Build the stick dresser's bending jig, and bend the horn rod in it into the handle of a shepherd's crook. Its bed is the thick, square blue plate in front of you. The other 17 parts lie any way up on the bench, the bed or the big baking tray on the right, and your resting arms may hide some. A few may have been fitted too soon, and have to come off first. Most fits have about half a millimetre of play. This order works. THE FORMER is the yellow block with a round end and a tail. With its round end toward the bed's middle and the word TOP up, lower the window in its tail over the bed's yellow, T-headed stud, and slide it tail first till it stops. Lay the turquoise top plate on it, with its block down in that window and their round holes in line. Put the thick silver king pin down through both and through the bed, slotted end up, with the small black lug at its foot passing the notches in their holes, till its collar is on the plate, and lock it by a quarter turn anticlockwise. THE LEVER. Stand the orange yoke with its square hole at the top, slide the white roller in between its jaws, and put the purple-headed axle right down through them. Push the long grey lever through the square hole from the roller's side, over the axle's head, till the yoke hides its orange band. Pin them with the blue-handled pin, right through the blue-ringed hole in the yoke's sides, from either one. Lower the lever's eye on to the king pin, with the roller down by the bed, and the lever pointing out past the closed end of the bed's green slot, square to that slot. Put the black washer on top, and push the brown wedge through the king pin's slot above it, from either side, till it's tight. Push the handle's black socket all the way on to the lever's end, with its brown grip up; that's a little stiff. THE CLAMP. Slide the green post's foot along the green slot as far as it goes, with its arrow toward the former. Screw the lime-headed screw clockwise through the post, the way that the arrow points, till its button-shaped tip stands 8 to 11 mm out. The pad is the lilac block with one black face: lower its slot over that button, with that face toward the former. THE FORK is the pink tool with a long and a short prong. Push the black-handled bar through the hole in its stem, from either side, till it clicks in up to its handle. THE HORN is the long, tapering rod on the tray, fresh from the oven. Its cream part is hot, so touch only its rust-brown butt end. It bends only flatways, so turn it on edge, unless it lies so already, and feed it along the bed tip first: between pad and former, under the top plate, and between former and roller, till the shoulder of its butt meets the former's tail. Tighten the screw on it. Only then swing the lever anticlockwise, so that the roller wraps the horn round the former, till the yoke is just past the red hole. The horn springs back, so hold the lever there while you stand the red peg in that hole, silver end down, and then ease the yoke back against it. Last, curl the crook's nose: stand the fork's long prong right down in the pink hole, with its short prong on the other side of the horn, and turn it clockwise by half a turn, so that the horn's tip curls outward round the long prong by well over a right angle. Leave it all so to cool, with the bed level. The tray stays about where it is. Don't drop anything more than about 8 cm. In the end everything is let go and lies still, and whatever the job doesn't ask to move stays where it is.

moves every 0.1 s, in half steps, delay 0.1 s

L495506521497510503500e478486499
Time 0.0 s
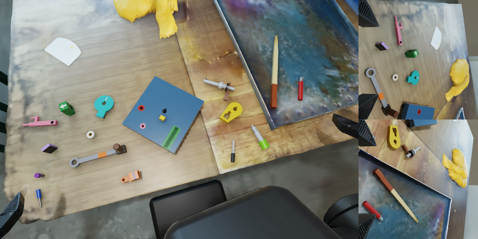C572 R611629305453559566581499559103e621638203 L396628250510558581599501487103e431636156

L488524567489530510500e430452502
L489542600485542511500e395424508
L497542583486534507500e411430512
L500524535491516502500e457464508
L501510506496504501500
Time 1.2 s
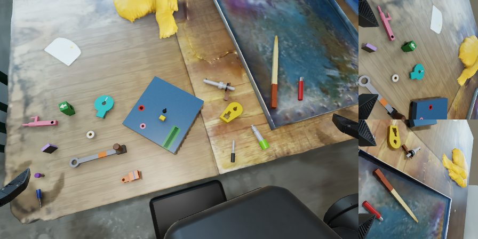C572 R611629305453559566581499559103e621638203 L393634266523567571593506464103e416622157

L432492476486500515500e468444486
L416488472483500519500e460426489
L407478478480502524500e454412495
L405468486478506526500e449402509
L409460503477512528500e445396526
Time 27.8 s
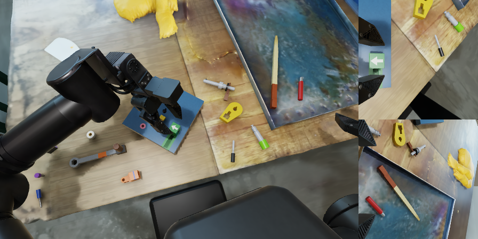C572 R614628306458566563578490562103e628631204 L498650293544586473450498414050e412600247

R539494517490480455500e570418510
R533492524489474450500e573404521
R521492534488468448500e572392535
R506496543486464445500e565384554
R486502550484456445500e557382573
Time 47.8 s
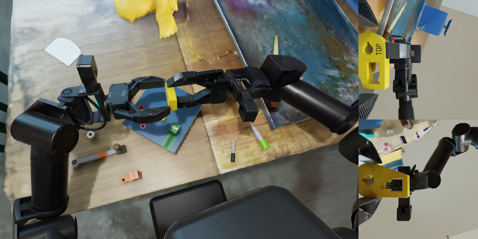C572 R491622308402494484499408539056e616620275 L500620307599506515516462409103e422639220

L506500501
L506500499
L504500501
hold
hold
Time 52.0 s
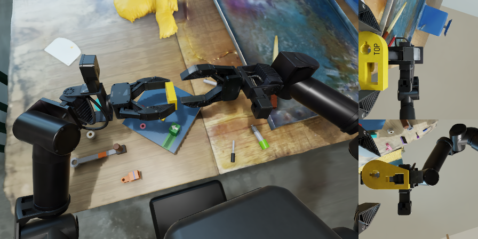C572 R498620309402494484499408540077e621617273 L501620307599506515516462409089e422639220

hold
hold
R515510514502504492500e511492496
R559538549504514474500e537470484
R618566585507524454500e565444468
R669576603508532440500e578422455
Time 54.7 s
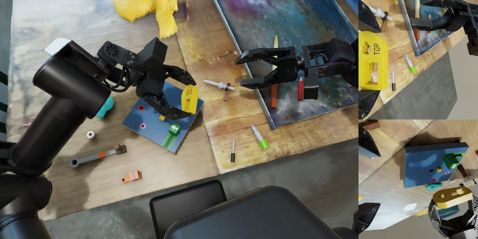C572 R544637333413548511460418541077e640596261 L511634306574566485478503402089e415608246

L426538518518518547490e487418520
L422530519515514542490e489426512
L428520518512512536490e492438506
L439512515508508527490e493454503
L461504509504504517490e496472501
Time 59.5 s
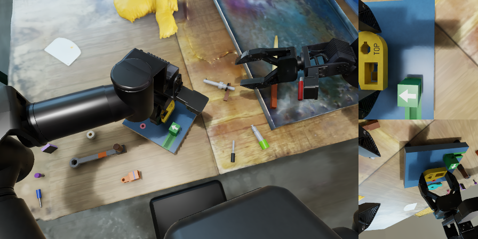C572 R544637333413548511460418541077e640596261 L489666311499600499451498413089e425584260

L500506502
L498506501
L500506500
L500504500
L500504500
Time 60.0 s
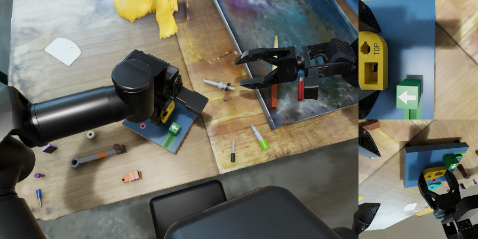C572 R544637333413548511460418541077e640596261 L489667311498600499451499413089e425585260

L500506500
L500506500
L500506500
L500506500
L500506500
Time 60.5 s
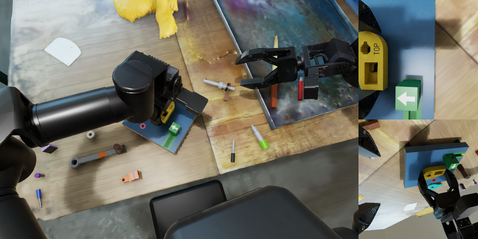C572 R544637333413548511460418541077e640596261 L489669311498600499451499413089e425585260

L500506500
L500506500
L500506500
L500500500
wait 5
L499500498
L499500498
L497500495
L497500493
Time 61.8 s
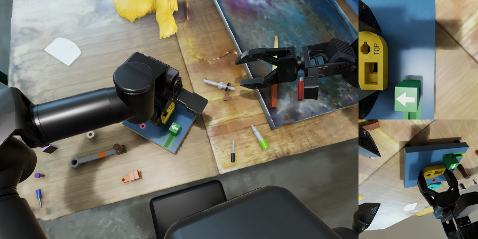C572 R544637333413548511460418541077e640596261 L489669311498600499451499413090e425585260

L496500493
L497500495
L497500495
L497500495
L496500493
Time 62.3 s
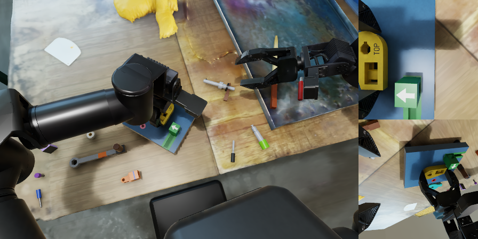C572 R544637333413548511460418541077e640596261 L488669310498600499451499413090e424585259

L496500493
L497500495
L497500495
L497500495
L497500495
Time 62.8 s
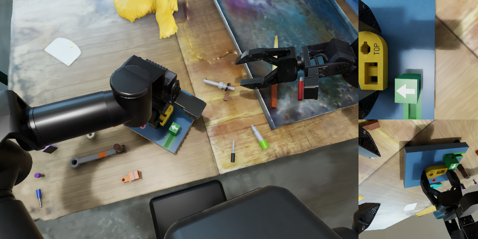C572 R544637333413548511460418541077e640596261 L488669308498600499451499413090e423585259

L497500495
L497500493
L497500493
L497500495
L497500495
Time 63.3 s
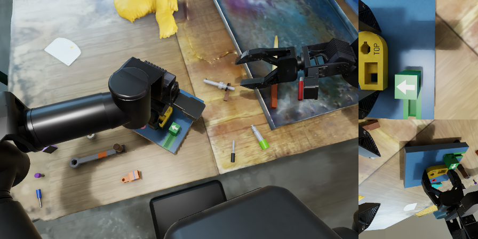C572 R544637333413548511460418541077e640596261 L487669307498600499451499413090e422585258

L497500495
L497500493
L496500493
L496500491
L500500500500500500490
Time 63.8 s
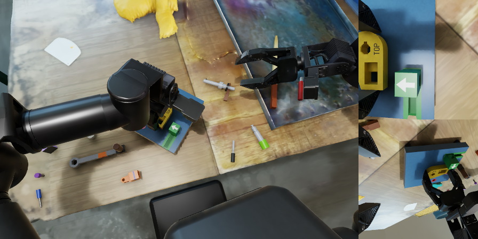C572 R544637333413548511460418541077e640596261 L487669307499600501451500413089e421585258

hold
hold
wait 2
L500500500500500500514
L500500500500500500514
L500500500500500500513
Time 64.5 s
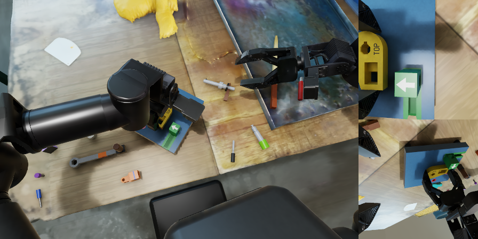C572 R544637333413548511460418541077e640596261 L487669307499600500451499413096e421585258

L500500500500500500507
hold
hold
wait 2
L500492500
L500484500
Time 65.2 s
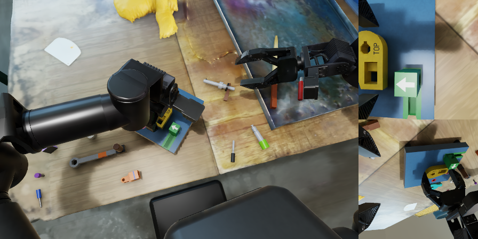C572 R544637333413548511460418541077e640596261 L487669307498600500451499413103e421585257

L500468502
L500458502
L501470504
L501488504
hold
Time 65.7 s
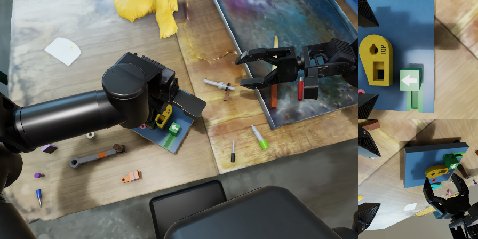C572 R544637333413548511460418541077e640596261 L487663307498600500451499413103e420582257

hold
L494498507504502501500e495496497
L478496526514508503500e486486489
L454492547525518506500e474470480
L434484561533526510500e465458467
L421476564536532513500e459450457
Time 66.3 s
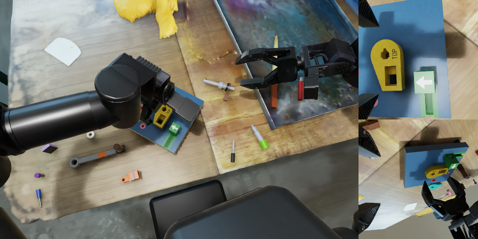C572 R544637333413548511460418541077e640596261 L480662315496599516440510421103e416577253

L419472555536536513500e456446449
L420472537532538512500e454444440
L425476515526540510500e456448434
L433480497519540506500e458456433
L443486481513536505500e464464434
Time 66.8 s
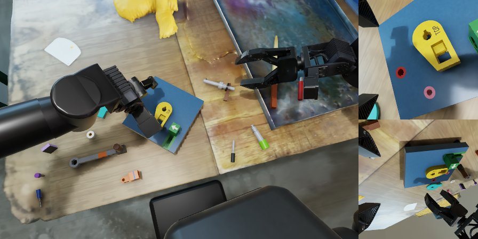C572 R544637333413548511460418541077e640596261 L464657322500591541414522453103e407566241

L453492473509528504500e472474444
L468498470504520501500e479482456
L480498481502512500500e488490473
L489496493e494496488
hold
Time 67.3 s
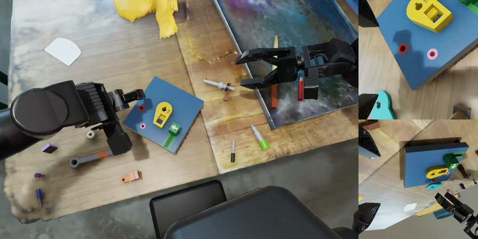C572 R544637333413548511460418541077e640596261 L457656317506589544408522469103e402561231

hold
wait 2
L499504506500502500500e503500505
L492512517500508502500e509498514
L483524531499516506500e518494529
L471538538495524511500e529494542
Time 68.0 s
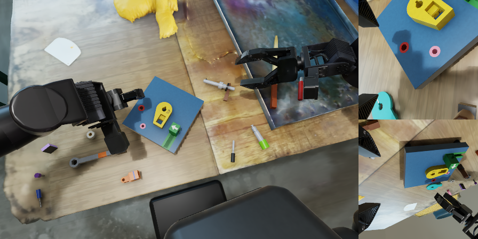C572 R544637333413548511460418541077e640596261 L456658320508590544405521475103e404561234

L456546537492528515500e537494552
L443550532488530516500e545494556
L431546523484530517500e550496559
L423538515479526520500e552498557
L421526506477520519500e555502556
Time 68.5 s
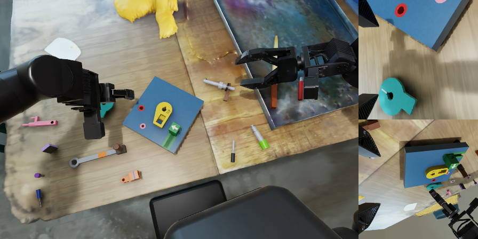C572 R544637333413548511460418541077e640596261 L441669325506595530400506500103e414559245

L426514499477514517500e552504549
L433504495480510516500e544504539
L452498495485506513500e536504531
L472496498490502508500e523504518
L490498500e510502509
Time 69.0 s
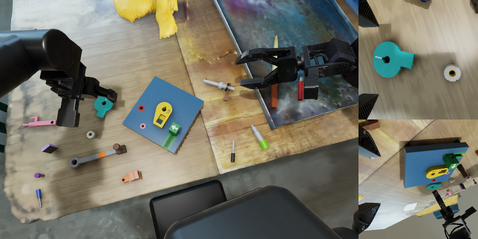C572 R544637333413548511460418541077e640596261 L427670324497599514400496508103e423560254

hold
hold
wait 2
L504508501500500498495
L508514502500500498495
L508516502
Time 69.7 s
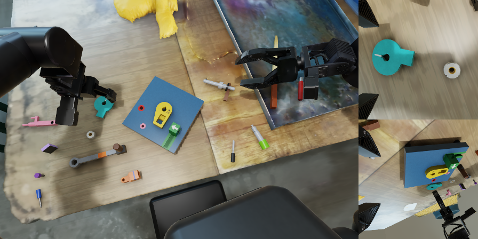C572 R544637333413548511460418541077e640596261 L427671324497599514400496508101e424560255

L508514502498500500500
L505510503
L506510501
L504510501
L501510502
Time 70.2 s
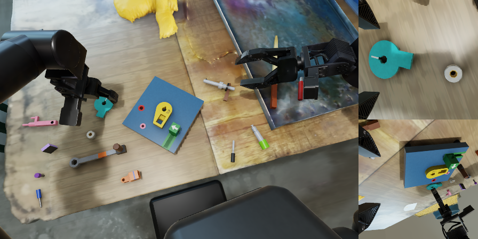C572 R544637333413548511460418541077e640596261 L428674324498599513400496508099e425562257

L501510502
L500508502
L500508502
L500506502
L501508502
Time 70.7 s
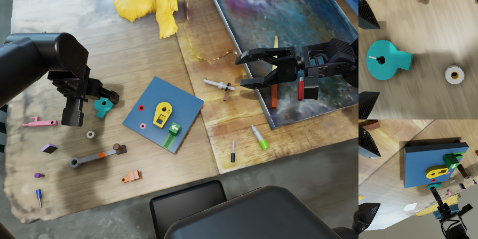C572 R544637333413548511460418541077e640596261 L428676324498599513400497508099e425564257

L500506502
L500506502
L500506502
L500506502
L500504500
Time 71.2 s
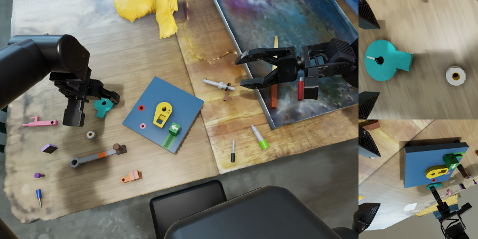C572 R544637333413548511460418541077e640596261 L428677325498599513400497508099e425565258

L500504502
L500506502
L500506502
L500506500
L498506500
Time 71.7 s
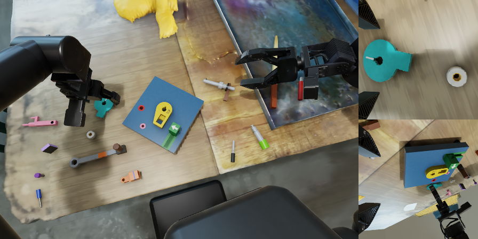C572 R544637333413548511460418541077e640596261 L429678325498599513400497508099e426565258

L498506500
L498504500
hold
hold
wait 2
L500500500500500500460
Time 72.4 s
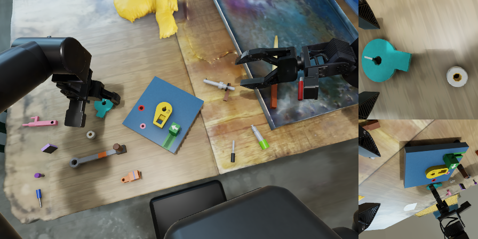C572 R544637333413548511460418541077e640596261 L428679325498599513400497508099e426566258

L500500500500500500460
L500500500500500500460
L500500500500500500460
L500500500500500500460
L500500500500500500460
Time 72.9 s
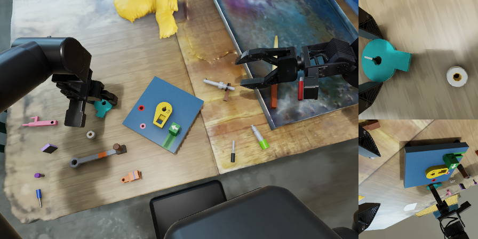C572 R544637333413548511460418541077e640596261 L428679325498599513400497508072e426566258

L500500500500500500460
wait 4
L500492500
L500484500
L501460502
L501442502
L501430504
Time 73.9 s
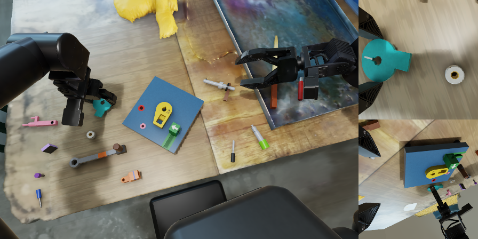C572 R544637333413548511460418541077e640596261 L428673325497599512400496509072e426562257

L503430505
L503430505
L503430505
L503428507
L503428507
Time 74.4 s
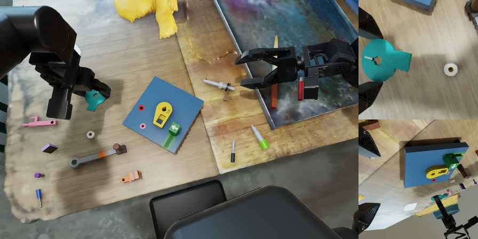C572 R544637333413548511460418541077e640596261 L428657324497599512400496508072e427555255

L503454507
L503480505
L504496501
L504498499
hold
hold
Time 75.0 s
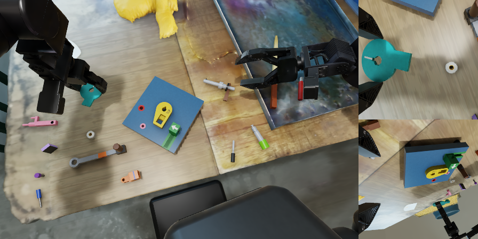C572 R544637333413548511460418541077e640596261 L428652325498599513400496508072e427552254

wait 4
L512504501500502498490e498500500
L547512501503508497490e497502497
L591520499505514497490e493502496
L628522487505516495490e491504496
L647514477508516494490e489504493
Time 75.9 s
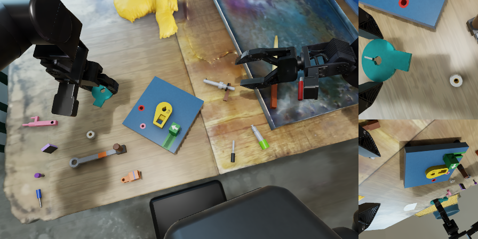C572 R544637333413548511460418541077e640596261 L444654325500599517401497515072e426552253

L645504466508516494490e487502493
L629494458505514495490e489502493
L600492460503510497490e491502496
L560494471503506497490e493502496
L524498485e495502497
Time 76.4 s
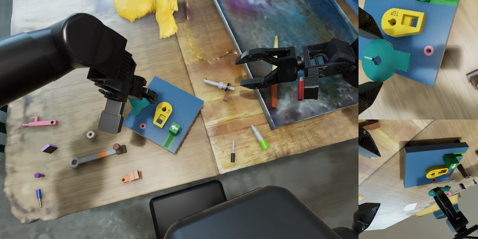C572 R544637333413548511460418541077e640596261 L472653317505597522403499525072e425552252

L505500495
hold
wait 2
L530510497502504500490e504510509
L586526485506512499490e511528523
L606530476507514497490e514534526
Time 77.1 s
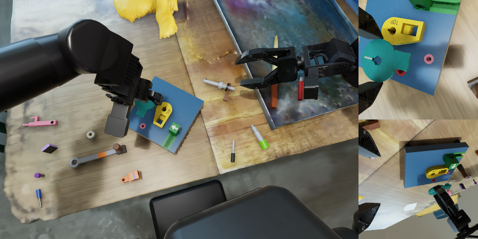C572 R544637333413548511460418541077e640596261 L479654317505597525404498527072e424554253

L565522478501510496490e509522516
L516508491
hold
hold
hold
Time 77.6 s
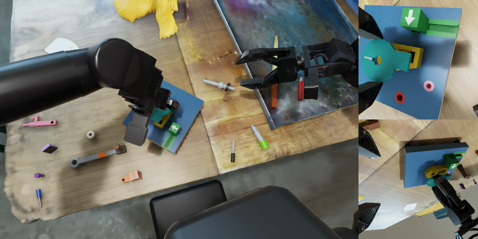C572 R544637333413548511460418541077e640596261 L487657314508596525405500531072e426557255

hold
L502502500
L504504499
L506504499
L505504497
L505504497
L505504497498498500490
L507504497
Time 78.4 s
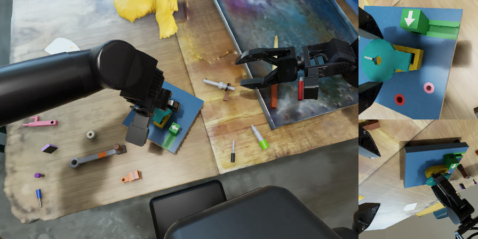C572 R544637333413548511460418541077e640596261 L488658314508596525405500531072e426558256

L504504499
L502504499
L500506498
L500506498
L500508498
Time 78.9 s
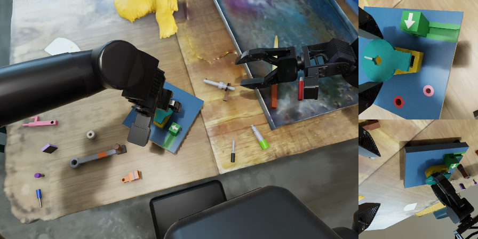C572 R544637333413548511460418541077e640596261 L489658314509596525405501530072e426558256

L500508500
L499506498
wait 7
L500500500
L500498500
L500500500
L502502500
L502504500
L500506500
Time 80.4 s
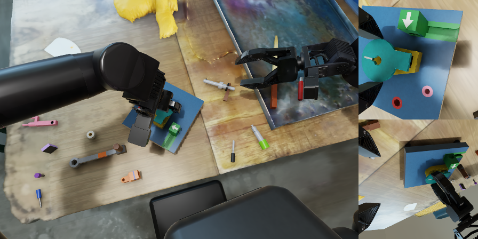C572 R544637333413548511460418541077e640596261 L489659314508596525405500530072e426559256

L500506500
L500506500
L502506500
L502506500
L502506500
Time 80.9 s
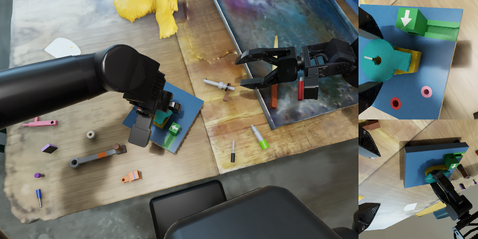C572 R544637333413548511460418541077e640596261 L488661314508597525405500530072e426559257

L500504500
L500504500
L502506500
L502506500
L500506498
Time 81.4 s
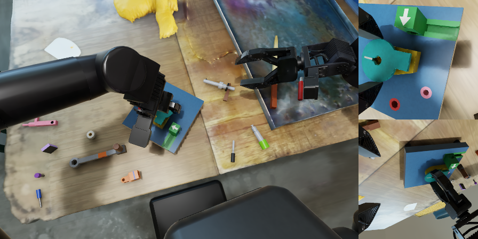C572 R544637333413548511460418541077e640596261 L488662314508597525405500530072e427560257

L500504500
L502506499
L502506500
L500506500
L500506500
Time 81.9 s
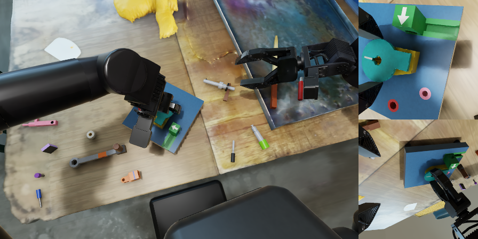C572 R544637333413548511460418541077e640596261 L488663314508596525405500530072e427560257

L500506500
L500500500
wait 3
L500500500500500500522
L500500500500500500522
L500500500500500500520
